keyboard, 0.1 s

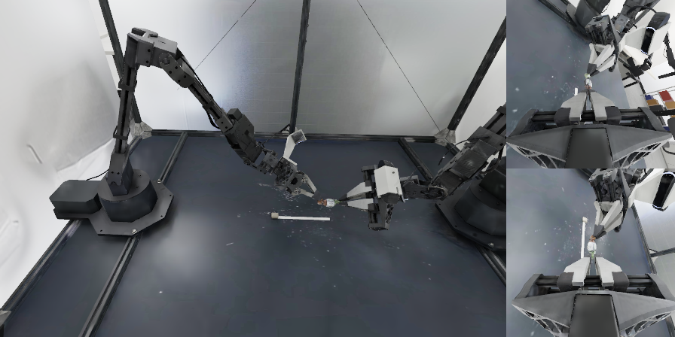R 237 481 484, -80 51 33, 3 -51 86, 5. L 165 479 495, 84 42 -34, -3 -59 -80, 2. Camera 552, 0 61 79, 100 0 0

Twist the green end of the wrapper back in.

R> f5 k4 x5 L> f5 i4 x2
